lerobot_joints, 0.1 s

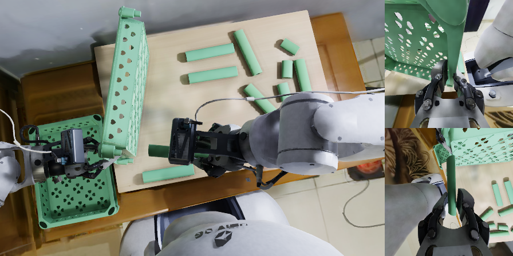R joints -17 -40 14 -137 -1 15 62, 256 13 481, 9 64 -77, 94 -30 -13, 20. L joints 46 -22 -4 -92 72 -44 47, 296 174 371, -5 -96 -27, -100 5 0, 4. Camera 201 27 1153, 15 -3 -99, -20 -98 0
{"right_j1.pos": -17.3, "right_j2.pos": -39.8, "right_j3.pos": 13.8, "right_j4.pos": -136.9, "right_j5.pos": -1.0, "right_j6.pos": 14.8, "right_j7.pos": 62.1, "right_grip.pos": 16, "left_j1.pos": 46.2, "left_j2.pos": -22.1, "left_j3.pos": -4.0, "left_j4.pos": -92.2, "left_j5.pos": 72.5, "left_j6.pos": -43.8, "left_j7.pos": 46.9, "left_grip.pos": 3}

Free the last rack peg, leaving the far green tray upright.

{"right_j1.pos": -22.0, "right_j2.pos": -32.2, "right_j3.pos": 17.5, "right_j4.pos": -131.5, "right_j5.pos": -2.5, "right_j6.pos": 0.7, "right_j7.pos": 62.4, "right_grip.pos": 0, "left_j1.pos": 43.4, "left_j2.pos": -17.3, "left_j3.pos": -5.5, "left_j4.pos": -104.3, "left_j5.pos": 62.6, "left_j6.pos": -42.8, "left_j7.pos": 24.1, "left_grip.pos": 0}
